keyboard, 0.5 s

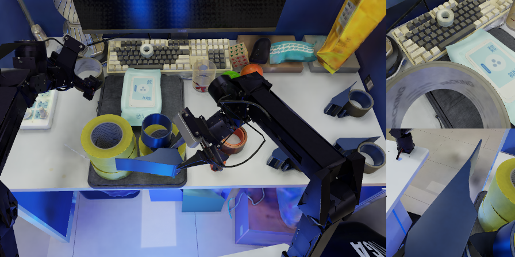R 1 639 304, -77 48 -42, -49 -1 87, 41. L -252 669 562, 42 62 66, 83 4 -56, 86. Camera 858, 5 86 51, 100 -6 0

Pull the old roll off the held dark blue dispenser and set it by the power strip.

R> x41 L> a32 f54 w35 q7 l1 x41
